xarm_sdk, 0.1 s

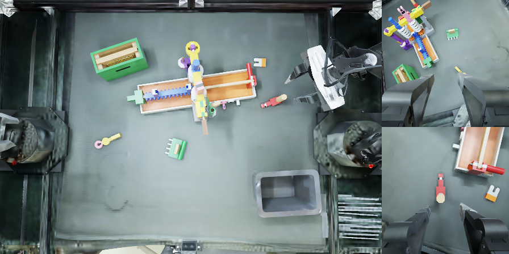R 145 -282 93, -6 26 -96, 93 37 4, 45. L 11 308 320, 0 -68 -73, -92 29 -27, 32. Camera -5 -7 717, 7 1 -100, 1 -100 0
right.set_servo_cartesian([145.4, -282.3, 93.1, 177.4, -15.5, 112.2])
right.set_gripper_position(597)
left.set_servo_cartesian([11.1, 308.5, 320.2, -160.0, -38.9, -120.1])
left.set_gripper_position(424)

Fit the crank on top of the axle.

right.set_servo_cartesian([140.2, -286.1, 75.4, 179.2, -15.0, 111.2])
right.set_gripper_position(602)
left.set_servo_cartesian([11.2, 308.6, 320.2, -160.0, -38.9, -120.1])
left.set_gripper_position(425)
